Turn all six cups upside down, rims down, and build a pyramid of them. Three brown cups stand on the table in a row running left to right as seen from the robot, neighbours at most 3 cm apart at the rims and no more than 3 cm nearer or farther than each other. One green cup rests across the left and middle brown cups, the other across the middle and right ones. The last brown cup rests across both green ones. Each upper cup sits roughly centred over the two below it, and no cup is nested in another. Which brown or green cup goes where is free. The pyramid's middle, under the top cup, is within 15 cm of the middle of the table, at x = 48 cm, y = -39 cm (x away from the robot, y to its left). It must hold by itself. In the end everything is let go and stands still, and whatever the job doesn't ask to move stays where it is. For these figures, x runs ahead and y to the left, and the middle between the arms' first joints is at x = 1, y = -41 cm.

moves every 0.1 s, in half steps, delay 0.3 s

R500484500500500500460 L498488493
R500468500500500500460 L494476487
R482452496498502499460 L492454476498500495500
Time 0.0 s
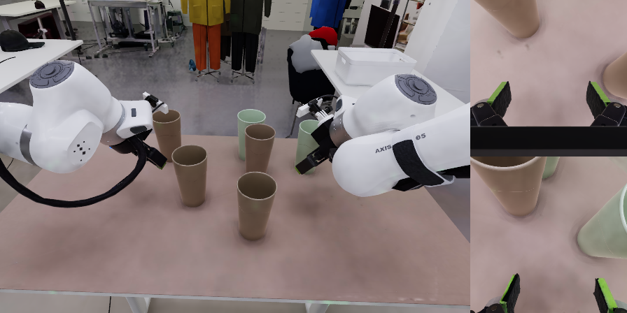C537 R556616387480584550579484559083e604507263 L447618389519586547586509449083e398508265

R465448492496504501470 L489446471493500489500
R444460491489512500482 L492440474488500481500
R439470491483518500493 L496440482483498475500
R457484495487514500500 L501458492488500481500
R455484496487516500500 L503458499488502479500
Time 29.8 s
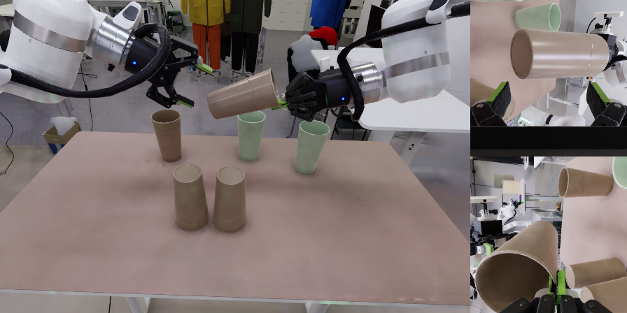C537 R525573391404525509525597505004e603508277 L487564389590543508543410503083e394508273

R498488499503500522496 L502492513498500476500
R500492500501502526496 L496498516497502473500
R501498503502502524496 L501498515496502469500
R497492501503502522496 L503488514496500463500
R500494500502500513496 L502492511499500468500
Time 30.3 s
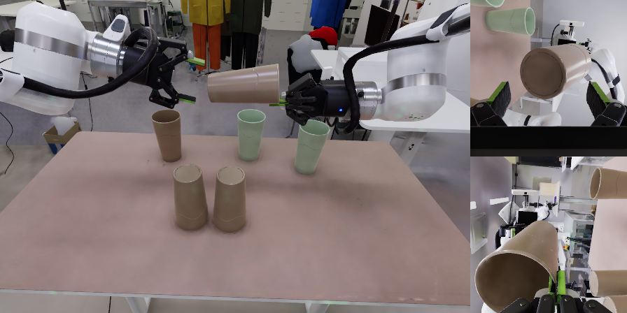C537 R525571391401503510503600506004e603509281 L485563393597524507523403505083e396508278

R503500503 L506494506499500478500
R503496503 L508490503500500489500
hold
hold
hold
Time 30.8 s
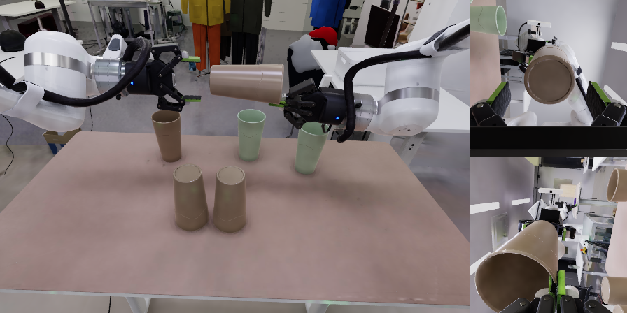C537 R524571391401493510494599508004e603510285 L486560395600502507502400507083e399509284

hold
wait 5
L522500499
L543498498498502499500
L556500497
L552500497
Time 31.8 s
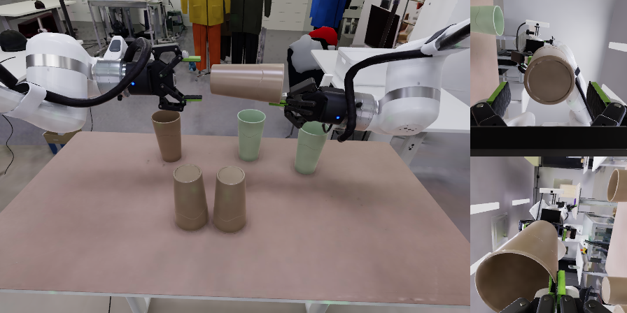C537 R524570391401493510494600508004e603509285 L487560395600501507500400507083e400509284

L535500498
L526500499
L513500500499498502460
L508500501499498502460
L503498499500500500460
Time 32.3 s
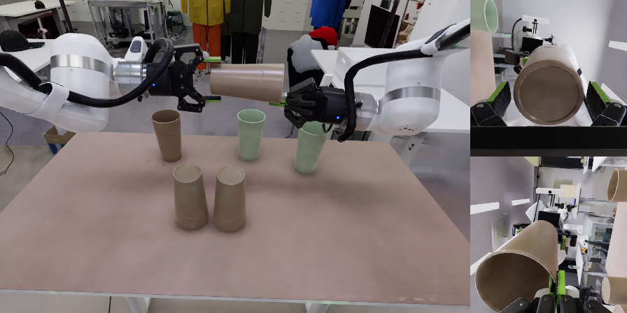C537 R524570391401493510494600508004e603509285 L499560394600501506500400507083e403509286

L501498498500500500460
R500500500500500500534 L501500498500500500460
R500500500500500500534 L501500498500500500460
R520500497500500500532 L492500499
R540500495500500500521 L482498502
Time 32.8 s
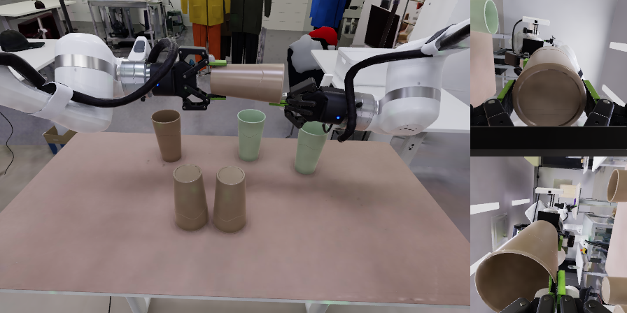C537 R525570391401493510494600508006e604509285 L500560394600501506501400507070e403509286

R556502492499500496510 L483498500
R556502492499500491500 L493498495
R561508496498498476500 L504502478
R570514502496498464500 L506506464501500504490
R544506503498498476500 L502504471
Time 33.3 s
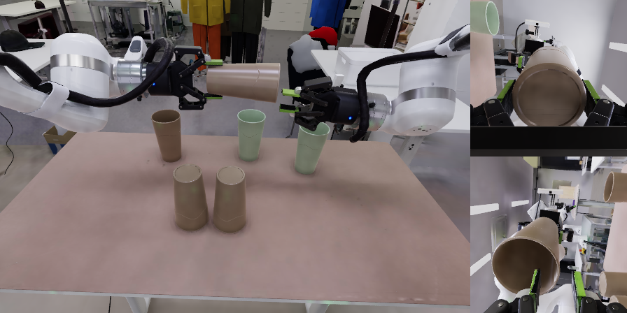C537 R534570391401496511496600507038e605509282 L498560394600501506500400507070e402509285

R533510508497500478500 L518504466502500518490
R540530514496500469500 L535512455502500530490
R540516514497500473500 L533504461502498524490
R536508513496498475500 L526506463502498524490
R542530519495498466500 L529522461503500533490
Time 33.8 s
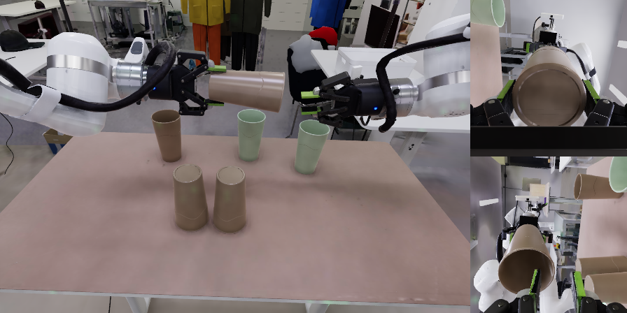C537 R547575393403522511522597505038e607508278 L503562386599513506513401506070e399508280

R552534532496498458500 L545518450504500542490
R545528533495498460500 L545514450505498540490
R538536531495500460500 L536530458504500542490
R535534532495500460500 L538532458504498542490
R534530529495500460500 L537530462505498540490
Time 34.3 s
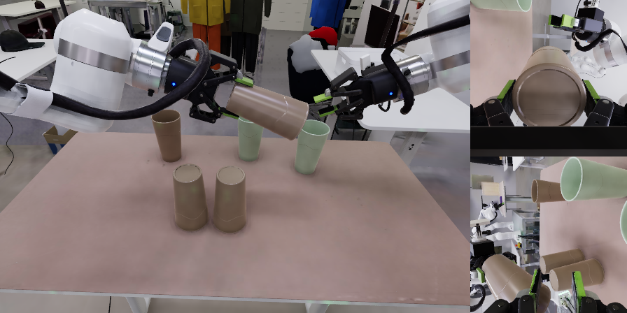C537 R558579398414549509550587502038e607508279 L512566374591540507540409503070e397508272

R534532529493500459500 L531536467505498540490
R528530527495500460500 L527542473503498539490
R527530527495498460500 L525542479504498537490
R525528524495500460500 L519544481504498536490
R524526523493500459500 L517542487505498534490
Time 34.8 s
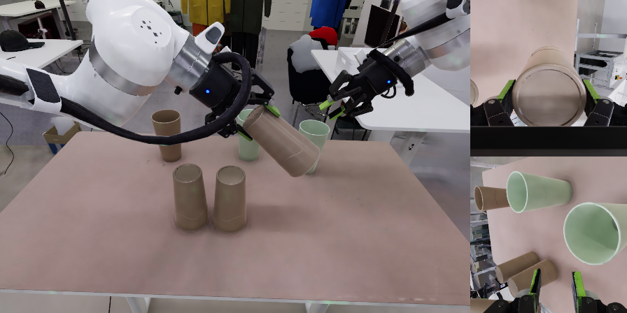C537 R566587405436577507577564498038e605509284 L522576363571570509570429500070e401508271

R520524520496500458500 L512542490505498534490
R519524519496500458500 L511540493506498532490
R515524516496500458500 L508540494504498529490
R516522514493500459500 L508536496505500527490
R513520511495500466500 L504534499503500527490
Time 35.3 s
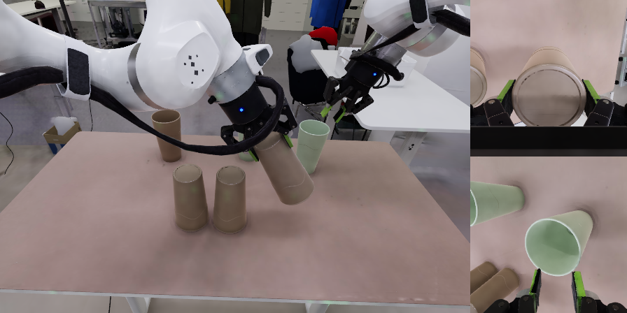C537 R572593410468595504595532497038e603511290 L526588358547588512588453498070e409508274

R511518510496500475500 L504532501504498525490
R509516505498500489500 L502530501504498525490
R505512504 L502526501505498523490
R503506503 L503512503502500513490
R501506503 L502510505502500511490
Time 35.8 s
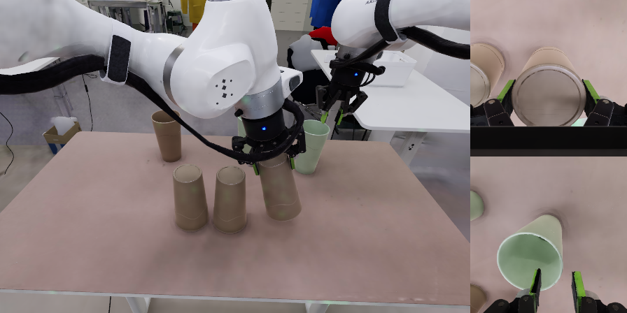C537 R574597412492600501600508496038e600513295 L527598357527595514596473497070e415510280

R501506503 L499514504503500514490
R502504501 L502514501504498512490
L506510502502500511490
L499508504502500513490
L501508504503500514490
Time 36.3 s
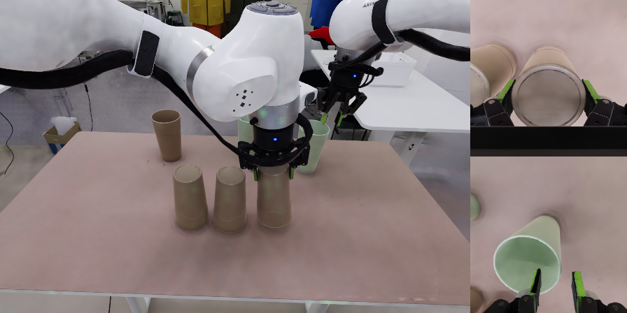C537 R574598413493600500600507496038e600513295 L528603357513598515599488497070e420512284

L504508501504500512490
L499508502502498511490
L501502504502498507490
L502498505
L501496503
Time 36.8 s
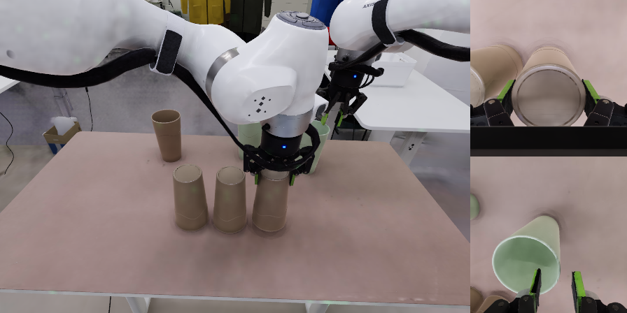C537 R574599413493600500600507496038e600513296 L527606357501599516600499496070e424513287

hold
hold
hold
hold
hold
hold
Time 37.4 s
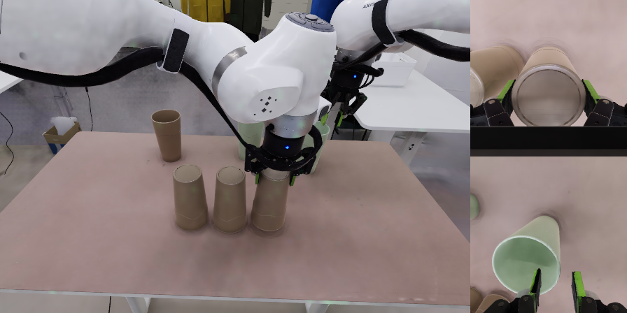C537 R574599413493600500600507496038e600513296 L527606357500599517600500497070e425514288

R499514502 L502510501
R499528502 L501520503
R499538502 L503526503
R498534499 L503524503
R498522499500500500492 L501516503
R498516499500500500492 L499512502
R498510499500500500464 L499508502
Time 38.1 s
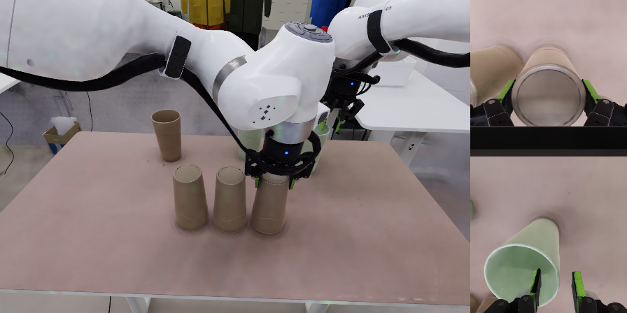C537 R574605413493600500600507496038e600514297 L527610357500599517600500497070e426514289

R499506497500500500470 L499508502
R501502498500500500473 L499508502500500500514
R500502500500500500485 L499506502500500500513
L500490500500500500513
L500472500500500500507
